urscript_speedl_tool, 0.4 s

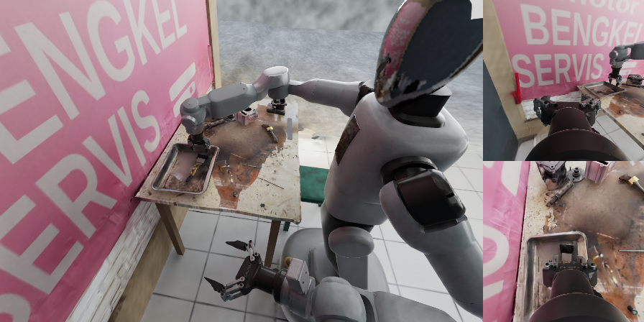R -197 726 825, -5 95 30, 98 11 -19, 60. L -64 580 245, -85 30 44, 47 2 88, 101. Camera 803, 0 69 72, 100 0 0

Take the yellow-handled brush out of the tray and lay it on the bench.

speedl(in_tool([-0.011, -0.012, 0.007, -0.04, -0.01, 0.06]), a=5) # right
rq_move(105) # right
speedl(in_tool([0.000, 0.000, 0.000, 0.00, 0.00, 0.00]), a=5) # left
rq_move(0) # left
